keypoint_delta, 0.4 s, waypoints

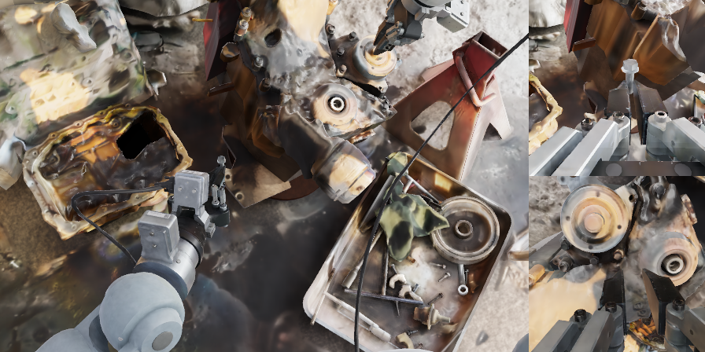R 184 751 560, -26 96 10, -6 8 -99, 17. L -68 812 368, 25 46 85, 97 -15 -21, 6. Camera 1195, 0 92 40, 100 0 0

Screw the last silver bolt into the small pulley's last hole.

R420423435489499491508502502 L591441565501460517514448519
